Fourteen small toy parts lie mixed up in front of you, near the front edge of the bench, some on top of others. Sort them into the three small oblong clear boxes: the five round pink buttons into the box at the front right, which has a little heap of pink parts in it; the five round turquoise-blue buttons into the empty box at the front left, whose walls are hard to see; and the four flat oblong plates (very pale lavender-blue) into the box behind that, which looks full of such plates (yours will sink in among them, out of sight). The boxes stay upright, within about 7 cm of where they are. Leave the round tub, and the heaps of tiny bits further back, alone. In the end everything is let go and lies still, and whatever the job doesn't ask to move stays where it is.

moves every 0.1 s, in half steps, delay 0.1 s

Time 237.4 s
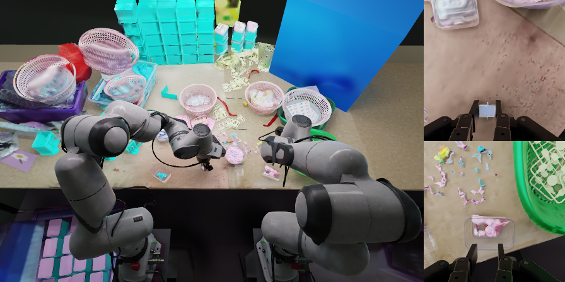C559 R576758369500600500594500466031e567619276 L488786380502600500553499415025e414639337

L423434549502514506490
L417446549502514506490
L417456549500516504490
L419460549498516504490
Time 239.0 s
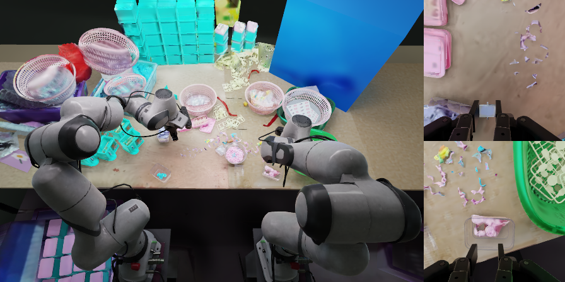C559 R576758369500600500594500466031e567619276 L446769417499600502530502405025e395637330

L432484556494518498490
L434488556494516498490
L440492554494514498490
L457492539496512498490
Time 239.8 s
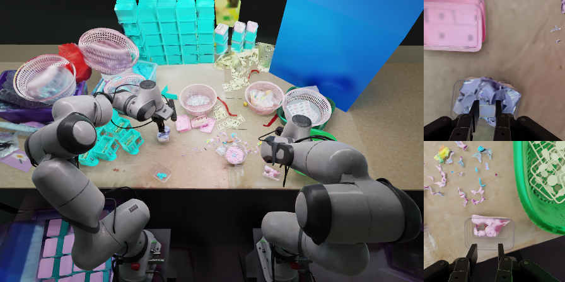C559 R576758369500600500594500466031e567619276 L430772430501600501523501403025e388644335

L499516508500506500490
L499510508
L497504508
L499502510
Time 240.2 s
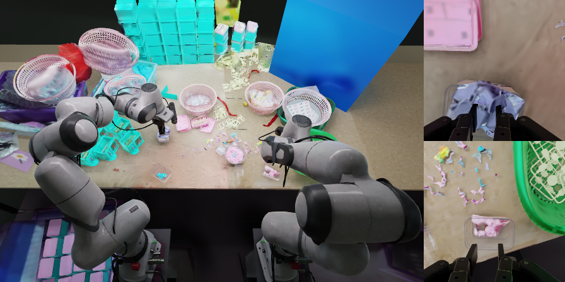C559 R576758369500600500594500466031e567619276 L430778430501600498521498402025e387648338

L499502510
L501502510
L501502510
L501494510
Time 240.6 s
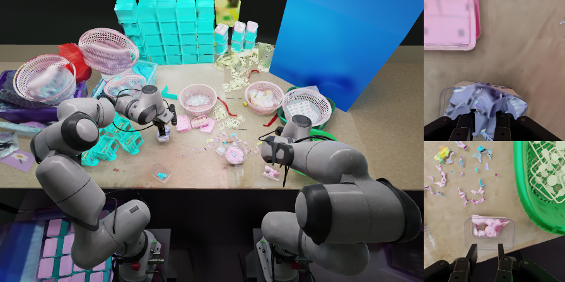C559 R576758369500600500594500466031e567619276 L430781430501600498520498402025e387650340

L501488510
L501484510504500502514
L499482510504500502512
L499482508504500502512
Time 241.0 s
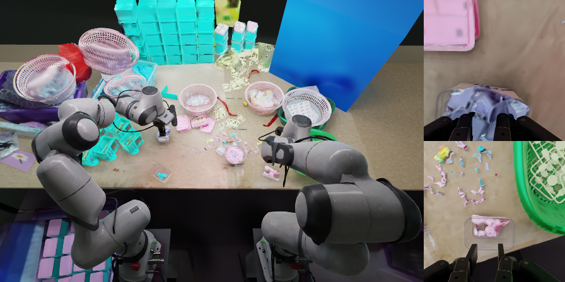C559 R576758369500600500594500466031e567619276 L430783430501600498520498402025e387651340

L500482506
L498484502
L496488500
L496490496
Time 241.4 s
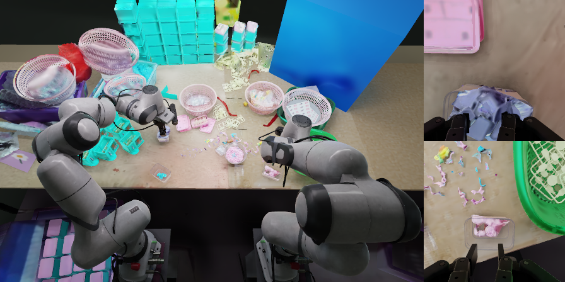C559 R576758369500600500594500466031e567619276 L430781431501600500520499402037e388651340

L498494494
L499498492
L501502490
L501502490
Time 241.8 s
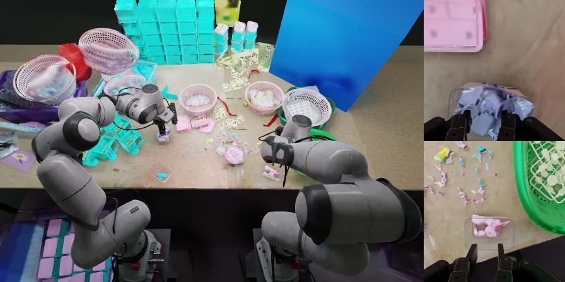C559 R576758369500600500594500466031e567619276 L430780432500600500520500402037e388650340

L500502494
hold
hold
hold
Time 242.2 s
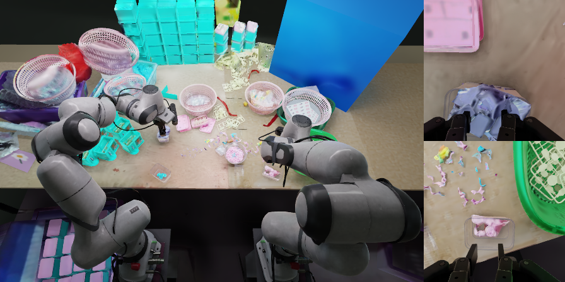C559 R576758369500600500594500466031e567619276 L430780431500600500520500402037e388649340

L498478498
L498454498
L500414498
L500378494
L497376490
L495390488496506502500
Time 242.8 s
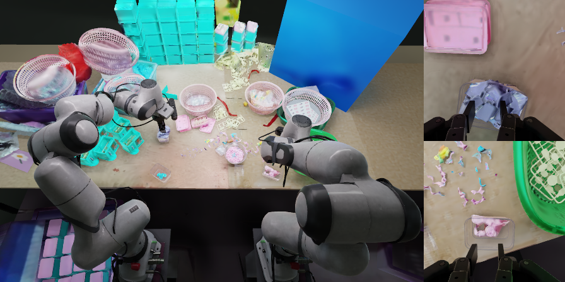C559 R576758369500600500594500466031e567619276 L431770433501600501522501403037e390645336

L493430486496506500500
L497466484496506500500e507480478
L497490486496506498500e501492490
L499500488494506496500
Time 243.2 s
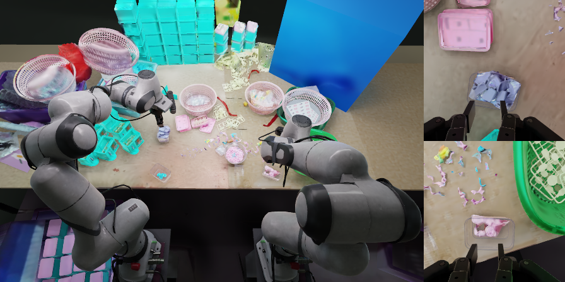C559 R576758369500600500594500466031e567619276 L430758432499600502522502403037e392639330

L499500492496506496500
L496498496496506496500
L498496498
hold
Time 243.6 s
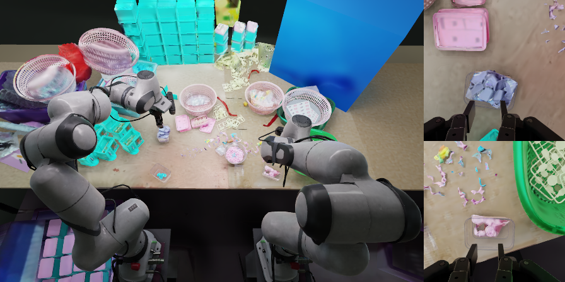C559 R576758369500600500594500466031e567619276 L429759431500600501521501402037e392638330

L504496498
L506498500
L504498502
hold
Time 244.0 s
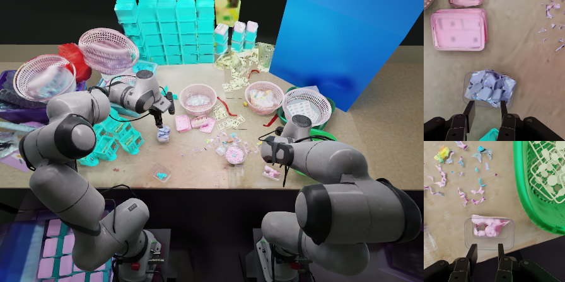C559 R576758369500600500594500466031e567619276 L430758430500600500519500402037e392638330

hold
L500502504
L502502504
L502502504
L502502504
L502502502
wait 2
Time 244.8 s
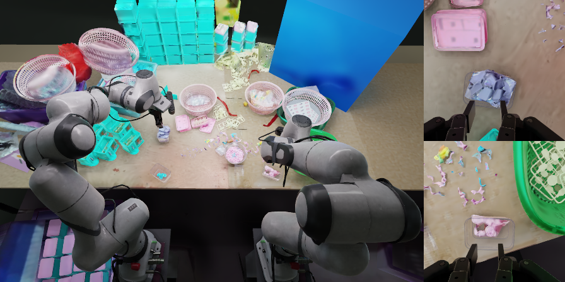C559 R576758369500600500594500466031e567619276 L430758431501600500520500402037e391639330

hold
hold
hold
hold
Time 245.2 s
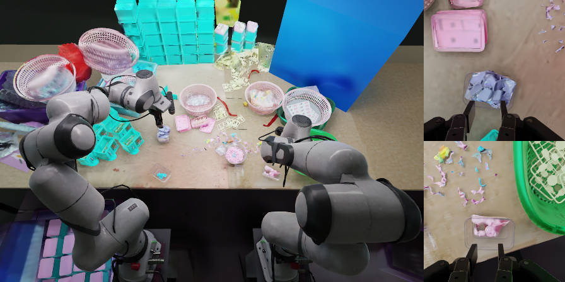C559 R576758369500600500594500466031e567619276 L430758431501600500520499402037e391639330

hold
hold
hold
hold
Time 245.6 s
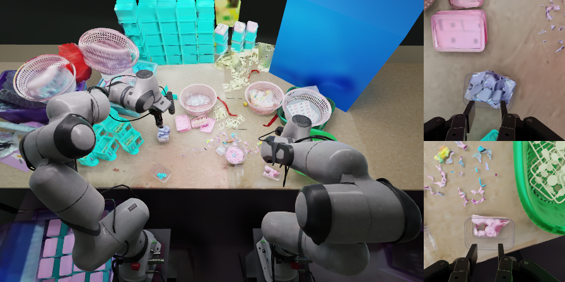C559 R576758369500600500594500466031e567619276 L430758431501600500520499402037e391639330

hold
hold
hold
hold
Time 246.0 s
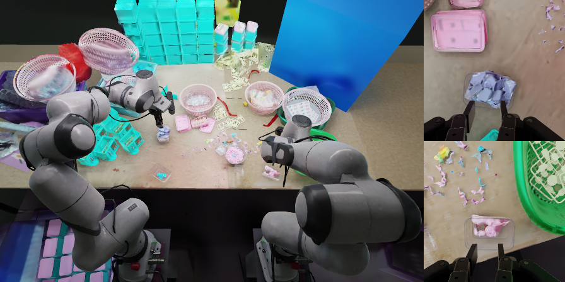C559 R576758369500600500594500466031e567619276 L430758431501600500520499402037e391639330

done
